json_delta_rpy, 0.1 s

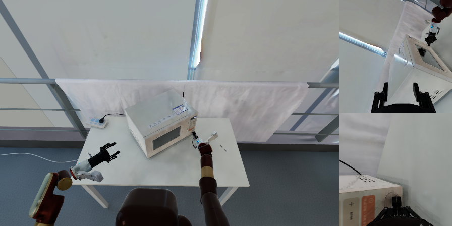R 769 -247 35, 87 17 -47, -39 -34 -85, 0. L 431 241 351, 67 -74 -7, -36 -24 -90, 52. Camera -52 -39 1168, 68 -1 -74, 0 -100 2

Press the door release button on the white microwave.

{"right": {"position": {"x": 3.1, "y": 2.1, "z": 0.2}}}
